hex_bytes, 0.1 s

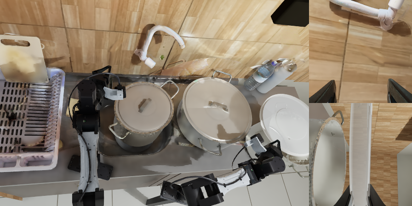R 739 856 290, 69 10 72, 5 -99 10, 15. L -5 790 504, 37 16 91, 18 95 -24, 55. Camera 1161, 20 88 44, 98 -22 0

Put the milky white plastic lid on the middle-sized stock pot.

7767D883B80A79F818FFF80A8068048008008006FB
